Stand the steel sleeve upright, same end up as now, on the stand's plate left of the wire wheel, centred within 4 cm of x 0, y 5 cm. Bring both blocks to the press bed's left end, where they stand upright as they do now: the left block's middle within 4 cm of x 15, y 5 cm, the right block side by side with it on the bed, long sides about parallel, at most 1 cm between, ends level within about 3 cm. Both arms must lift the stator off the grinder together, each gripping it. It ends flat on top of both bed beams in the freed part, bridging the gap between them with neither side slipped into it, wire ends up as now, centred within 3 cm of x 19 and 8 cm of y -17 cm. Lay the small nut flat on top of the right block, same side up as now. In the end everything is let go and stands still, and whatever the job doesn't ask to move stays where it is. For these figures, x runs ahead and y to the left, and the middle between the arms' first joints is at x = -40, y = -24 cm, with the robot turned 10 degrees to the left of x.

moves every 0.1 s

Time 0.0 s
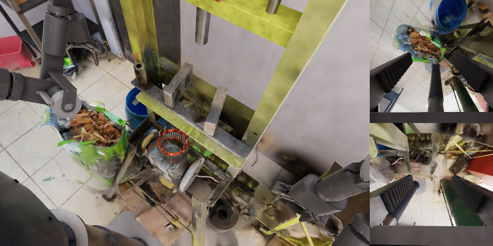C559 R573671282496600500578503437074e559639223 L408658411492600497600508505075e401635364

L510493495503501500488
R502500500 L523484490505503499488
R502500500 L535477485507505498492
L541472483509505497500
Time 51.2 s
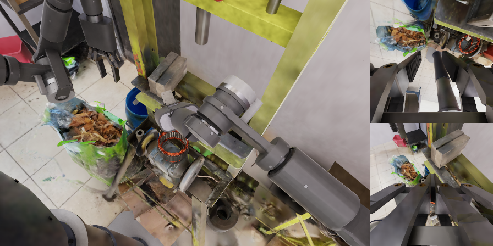C559 R485637347475573563593500536000e573582248 L440642380495599487592500460043e400623378

R501494499
hold
hold
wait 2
R504508499500499498500e500503499
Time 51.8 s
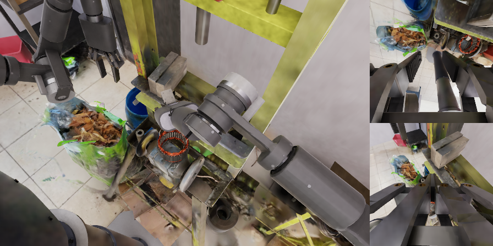C559 R486636347476574563593499537000e574581247 L440642380495599487592500460043e400623378

R516529495499498491500e500511499
R531555489497496482500e498520499
R541575481494493476500e497529498
R548587472492491471500e495536497
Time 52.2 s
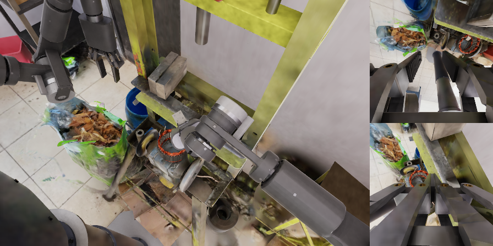C559 R502661341495582558585473545000e573589246 L440642380495599487592500460043e400623378

R552591463490488468500e493541495
R551588455489486467500e492543493
R548579451489485467500e491542491
R541566450488484469500e490540490
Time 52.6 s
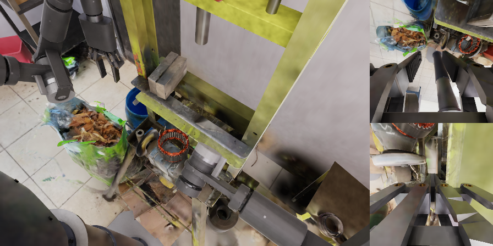C559 R525694323528584546551446567000e570606243 L440642380495599487592500460043e400623378

R534553454488485473500e490536489
R524539461490487478500e491530490
R516526470493490484500e492523492
R506515482496494491500e495513495
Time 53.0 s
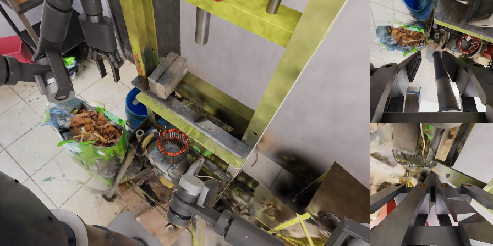C559 R535708309545579542522445581000e567617240 L440642380495599487592500460043e400623378

R501507492498498497500e497506499
R499502498
hold
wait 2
R500504503502502500500e497505499
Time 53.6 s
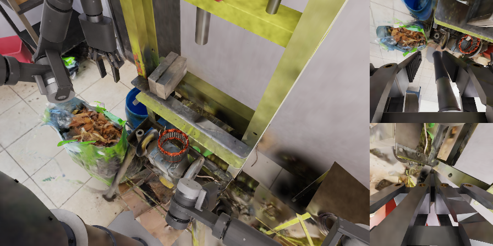C559 R535710308546578541520445581000e565619239 L440642380495599487592500460043e400623378

R500515511506505501500e491516496
R499528518510508502500e485528492
R500539518513510503500e478538487
R498546513513509503500e473543482
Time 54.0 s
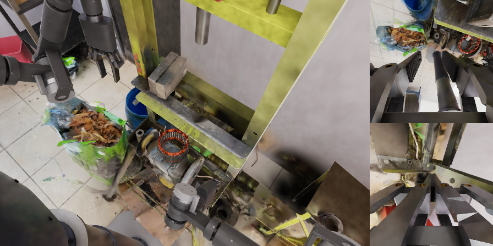C559 R537721316550571549530432567000e559630235 L440642380495599487592500460043e400623378

R497549506512508501500e470543480
R495546499510507501500e470538480
R492537494507504501500e475529482
R494524493504502501500e485517488
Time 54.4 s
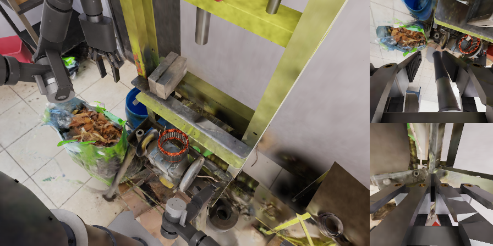C559 R535737317554564555536424554000e548644229 L440642380495599487592500460043e400623378

R496511495e494507495
R499502498
hold
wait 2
R503505504e498500501
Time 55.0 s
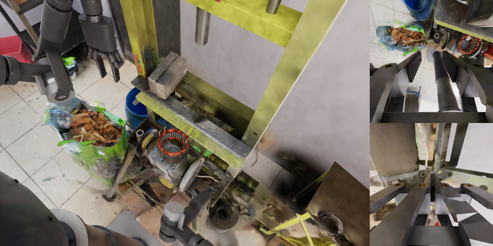C559 R534740316553564555536424554000e546646228 L440642380495599487592500460043e400623378

R509513509e496501503
R511514509e496501503
R507507504e498501502
R502501501
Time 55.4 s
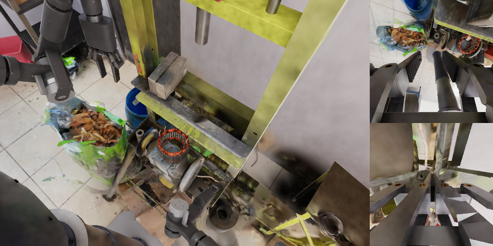C559 R538744319554564555536424554000e546646228 L440642380495599487592500460043e400623378

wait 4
R500501500
R501502501
R501502501
R501502501
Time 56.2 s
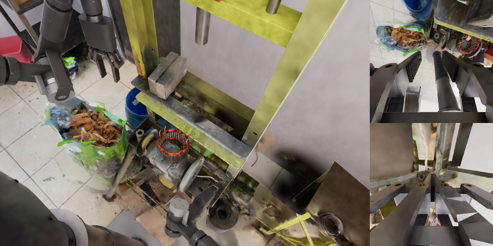C559 R538744320553564555536424553000e545646229 L440642380495599487592500460043e400623378

R501502501
R501502500
R501502500
R500503500
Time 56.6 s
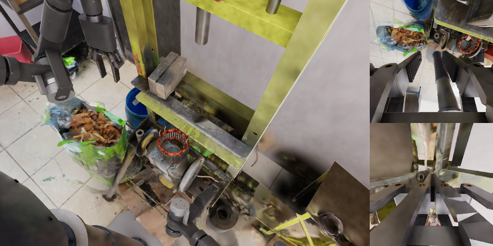C559 R539745320554564555536424553000e545646229 L440642380495599487592500460043e400623378

R501503500
R500502500
R500502500
R500503500
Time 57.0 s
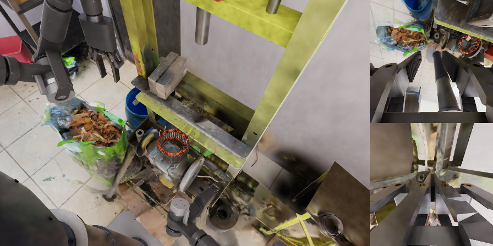C559 R539745320554564555536423553000e545646229 L440642380495599487592500460043e400623378

R500503499
R499502500
R500502500
R500502500
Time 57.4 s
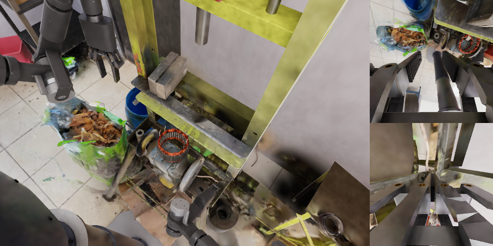C559 R539746320554564555536423553000e544646229 L440642380495599487592500460043e400623378

R500503500
R500503500
R500503500
R500503499
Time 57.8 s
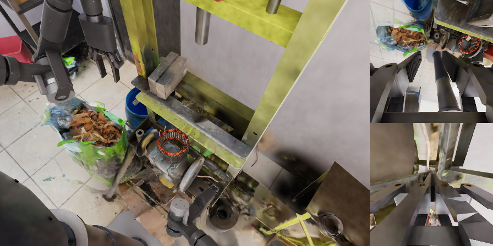C559 R539747320554564555536423553000e544647229 L440642380495599487592500460043e400623378

R499502499
R500500500
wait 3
R499501499
R499502498
R499502497
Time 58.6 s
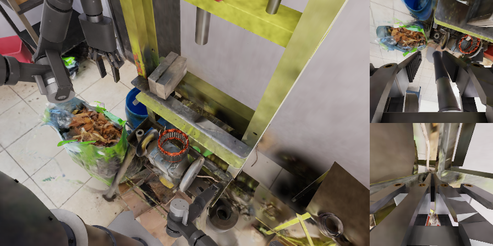C559 R539747321554563556536423553000e543647229 L440642380495599487592500460043e400623378

R499502496
R498502495
R498502494
R498502495
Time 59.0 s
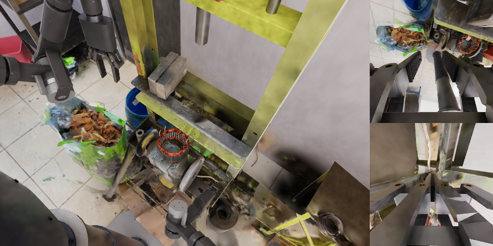C559 R538747320554563556537423552000e543647228 L440642380495599487592500460043e400623378

R499502495
R499502495
R498502495
R499501496
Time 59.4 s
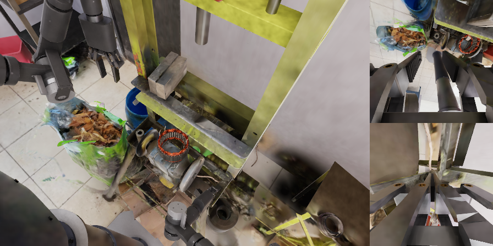C559 R537747319554563556537423552000e543648228 L440642380495599487592500460043e400623378

R499502496
R499502496
R499502497
R499502496
R499502496
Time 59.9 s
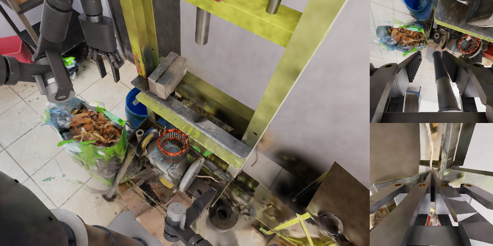C559 R537747318554563556537423552000e543648227 L440642380495599487592500460043e400623378

R499502496
R499502495
R499501495
R498501495
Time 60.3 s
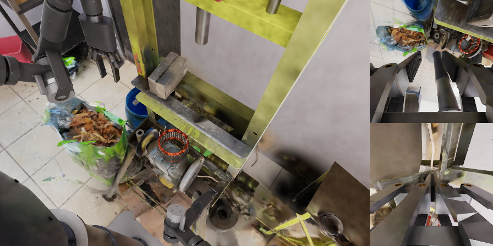C559 R537747317554563556537423552000e543648227 L440642380495599487592500460043e400623378

R499502496
R499502496
R499501497
R499502498
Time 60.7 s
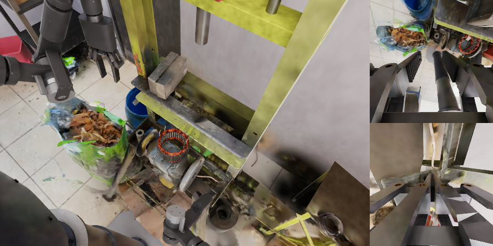C559 R536747316554563556537423552000e544648226 L440642380495599487592500460043e400623378

R500502498
R500501498
R500501498
R500502498
R500502499
R500501498
R501500499
R502499501
R502497502
R503495503
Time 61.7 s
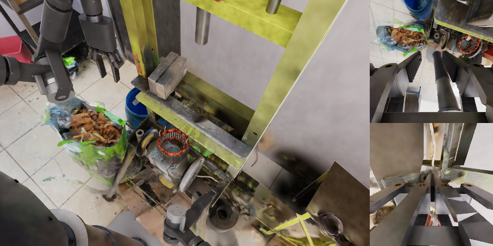C559 R536747316553564556537423553000e545647226 L440642380495599487592500460043e400623378

R501493502498500502500
R499493500496499505500
R499490500495499509500
R500488500494500510500
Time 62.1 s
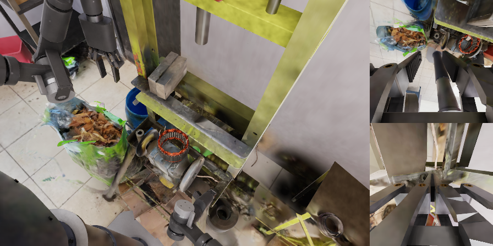C559 R534745314545573551544432559000e550643226 L440642380495599487592500460043e400623378

R502488502495500508500
R501489502496499507500
R503494501498500504500
R504497502
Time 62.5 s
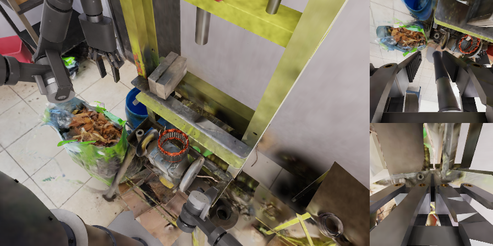C559 R534742315538579548549439562000e557638227 L440642380495599487592500460043e400623378

hold
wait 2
R499500499497499504534
R498499498493499508534
R502496500492499509528
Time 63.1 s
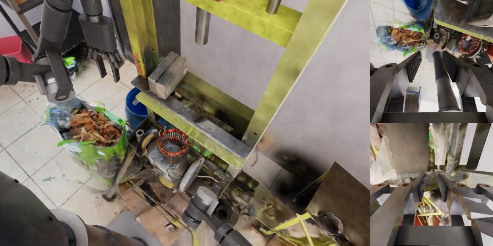C559 R532743313530586542553448567028e560635227 L440642380495599487592500460043e400623378

R502497501493499509509
R503497500493500508500
R502498499493500507500
R501498500494500507500
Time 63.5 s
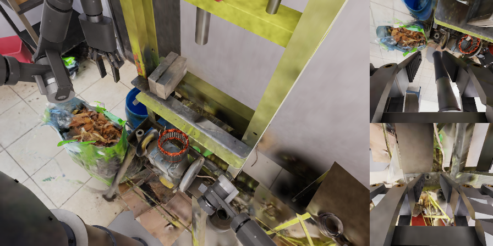C559 R531742313518593532558463573032e564629228 L440642380495599487592500460043e400623378

R501498500494500508500
R502498501496500505500
R503498500496500505500
R499499499494499507500
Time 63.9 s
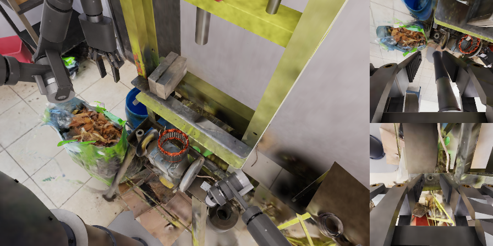C559 R531742312508597525560476576032e566626229 L440642380495599487592500460043e400623378

R501499500493500507500
R501499501495500506500
R501498500496500506500
R500499499494500507500
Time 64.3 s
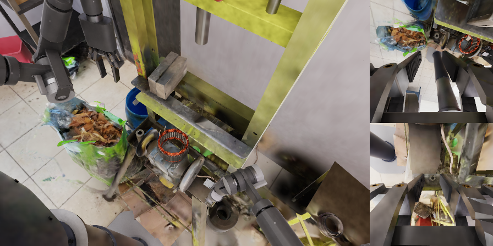C559 R530742311497599516561489578032e567624231 L440642380495599487592500460043e400623378

R500499500495500506500
R501499501498500502500
hold
hold
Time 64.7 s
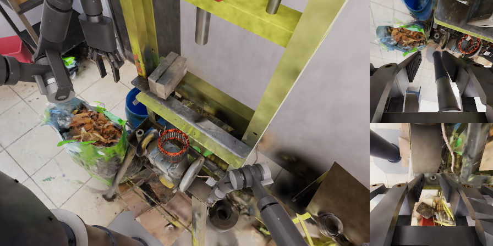C559 R531741311494599513562493578032e566624232 L440642380495599487592500460043e400623378

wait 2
R500504501499500501500e497502502
R499510504498500502500e492505507
R499511505e491506508
R499506503e495504504
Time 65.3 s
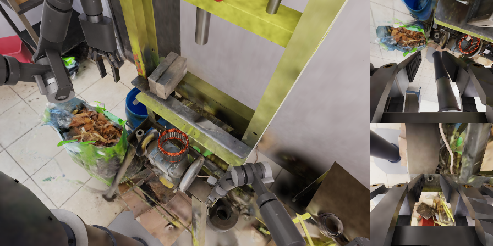C559 R532744313493599512562495578032e564625234 L440642380495599487592500460043e400623378

R499501500
hold
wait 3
R499501500499500501500
R499502499
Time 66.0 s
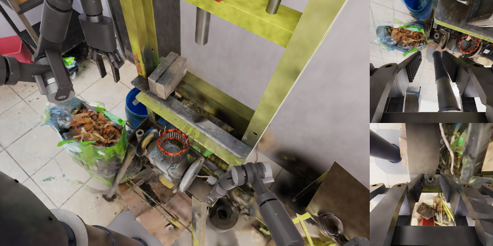C559 R531744313492599511562496579032e564625234 L440642380495599487592500460043e400623378

R500502499
R500503499499500501500
R500502499
R499502499
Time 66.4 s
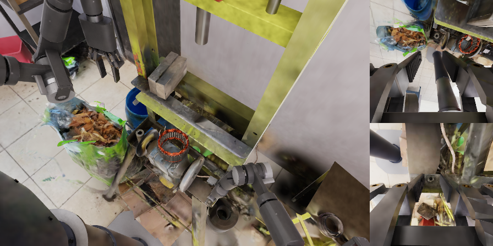C559 R531745313491599511562497579032e563626234 L440642380495599487592500460043e400623378

R499503499499500500500
R500503499
R499502499
R499502499499500501500
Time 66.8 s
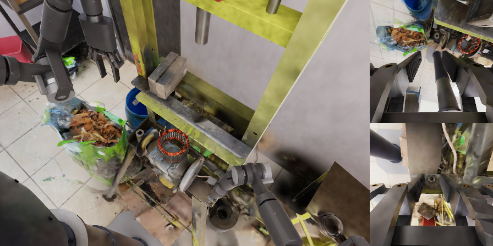C559 R531746312491599510562498578032e563626234 L440642380495599487592500460043e400623378

R500502499
R500502500
R499503500
R500503500
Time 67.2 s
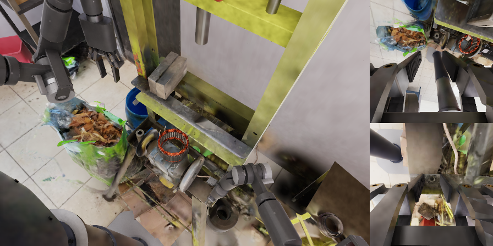C559 R531747312491599509562498578032e562627235 L440642380495599487592500460043e400623378

R500502500
R499502500
R499502500
R500503499
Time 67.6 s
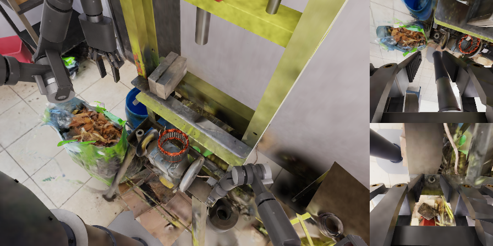C559 R531748312491599509562498578032e562627235 L440642380495599487592500460043e400623378

R500503500
R499502500
R499502500
R500500500
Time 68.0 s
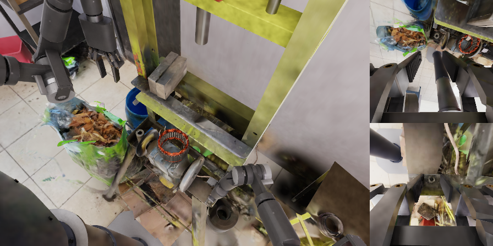C559 R531748312491599509562498579034e562627235 L440642380495599487592500460043e400623378

R500500500
R500500500
R500499499
R500498499
hold
